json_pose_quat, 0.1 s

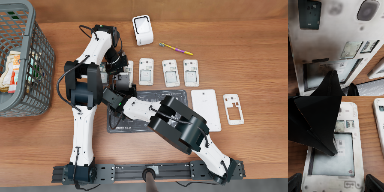R 379 114 14, 78 -3 -62, -3 -100 1, 69. L 422 116 18, -31 -32 -89, 19 -94 28, 0. Camera 63 32 783, 32 -1 -95, -3 -100 0
{"right": {"position": [0.379, 0.114, 0.014], "rotation": [0.011, 0.901, -0.011, 0.434], "gripper": 0.069}, "left": {"position": [0.422, 0.116, 0.018], "rotation": [0.155, 0.971, 0.069, -0.170], "gripper": 0.000}}

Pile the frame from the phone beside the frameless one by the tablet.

{"right": {"rotation": [0.011, 0.901, -0.012, 0.434], "gripper": 0.061}, "left": {"position": [0.419, 0.117, 0.012], "rotation": [0.150, 0.971, 0.066, -0.175]}}
